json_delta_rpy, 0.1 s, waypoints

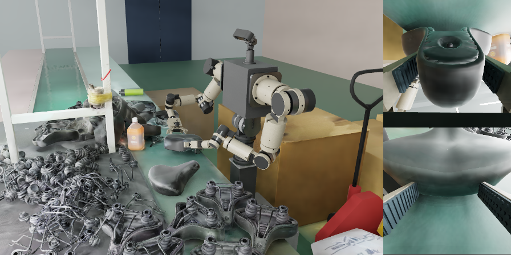R 305 -300 50, 6 92 -39, 99 -1 13, 76. L 302 -99 88, 6 -93 -36, 99 1 14, 65. Camera 948 1674 884, -32 -88 -34, -94 34 0

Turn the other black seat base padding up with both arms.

{"right": {"position": {"x": 1.7, "y": 1.6, "z": -1.8}, "rotation": {"roll": -0.1, "pitch": 0.7, "yaw": 0.2}}, "left": {"position": {"x": -0.3, "y": 0.7, "z": -1.0}, "rotation": {"roll": 0.0, "pitch": 0.8, "yaw": 0.1}, "grip": 0.76}}
